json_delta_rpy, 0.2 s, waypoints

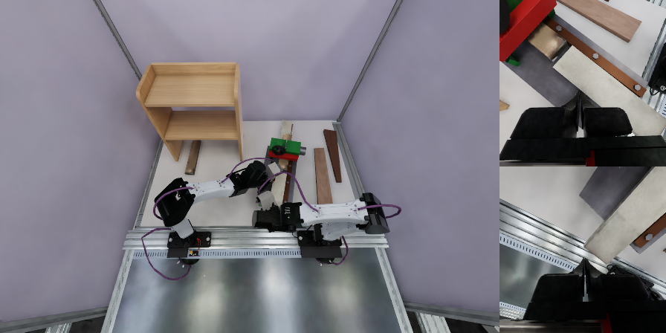R 51 -71 117, 43 21 -88, 46 -89 1, 0. L 237 -85 114, 35 -74 -57, -90 -43 0, 0. Camera -180 11 964, 52 1 -85, -1 -100 -1

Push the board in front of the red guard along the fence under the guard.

{"right": {"position": {"x": 17.2, "y": -1.9, "z": 0.0}, "rotation": {"roll": -0.4, "pitch": -1.0, "yaw": -1.8}}, "left": {"position": {"x": 12.1, "y": -5.2, "z": 5.8}, "rotation": {"roll": -0.5, "pitch": -0.9, "yaw": 0.4}}}
